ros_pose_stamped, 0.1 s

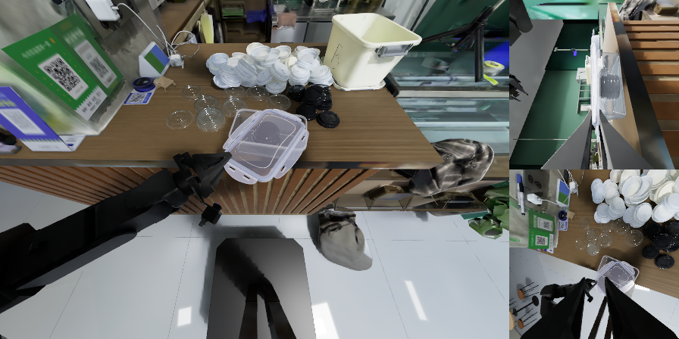R 580 1 378, 27 43 -86, 17 -90 -40, 29. L 403 91 72, 61 -79 1, 0 0 -100, 9. Base. Camera 219 27 338, 50 1 -87, 0 -100 -1
right_pose: {position: {x: 0.5804, y: 0.0009, z: 0.3780}, orientation: {x: -0.963, y: -0.056, z: -0.155, w: 0.214}}
right_gripper: {position: 0.0291}
left_pose: {position: {x: 0.4032, y: 0.0912, z: 0.0720}, orientation: {x: -0.227, y: 0.668, z: -0.671, w: 0.228}}
left_gripper: {position: 0.0087}
base: {forward: 0.0000, left: 0.0000, turn_left: 0.000}

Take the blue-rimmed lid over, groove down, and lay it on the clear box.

right_pose: {position: {x: 0.5805, y: 0.0009, z: 0.3780}, orientation: {x: -0.963, y: -0.056, z: -0.155, w: 0.214}}
right_gripper: {position: 0.0302}
left_pose: {position: {x: 0.4047, y: 0.0909, z: 0.0721}, orientation: {x: -0.228, y: 0.668, z: -0.671, w: 0.228}}
left_gripper: {position: 0.0000}
